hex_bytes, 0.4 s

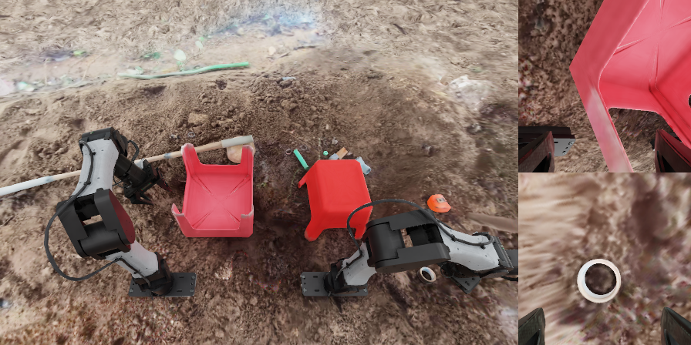R 541 822 198, 20 96 17, 63 0 -78, 74. L -313 739 401, 42 90 -8, 79 -32 52, 65. Camera 1296, 0 84 55, 100 0 0

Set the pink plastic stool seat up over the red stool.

8008008008008008003EC7E47C68BD7C76DE6B958F
